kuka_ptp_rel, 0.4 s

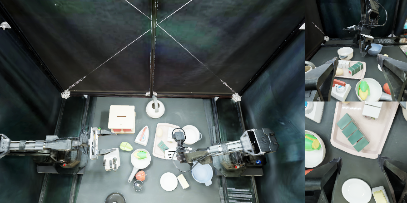R joints 7 -4 35 -26 49 108, 19 -121 110, 30 25 -92, 14 -97 -22, 60. L joints 7 -53 74 5 -22 -4, 32 179 277, 8 -100 0, -100 -8 0, 68. Camera -216 9 1257, 43 -1 -90, 1 -100 2

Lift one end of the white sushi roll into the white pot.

R: PTP_REL {A1 -10.49, A2 2.95, A3 -5.54, A4 4.76, A5 4.71, A6 -7.41}
R: GRIP(53.0)
